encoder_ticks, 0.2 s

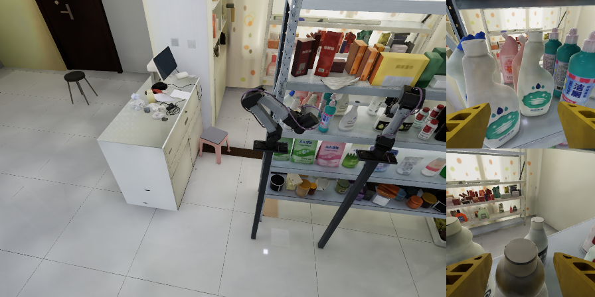R joints -22 89 28 56 6 0, 385 -487 184, 88 -47 -8, -47 -88 1, 65. L joints -99 48 16 -9 -82 -40, 137 131 177, 96 -26 -9, -26 -97 -2, 72. Camera -1119 448 1031, 72 10 -69, 14 -99 0
1796,3057,2363,2690,2115,2047,65,921,2593,2228,1944,1110,1594,72

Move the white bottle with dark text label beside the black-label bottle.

1789,3038,2386,2602,2096,2052,66,921,2593,2228,1944,1110,1594,73
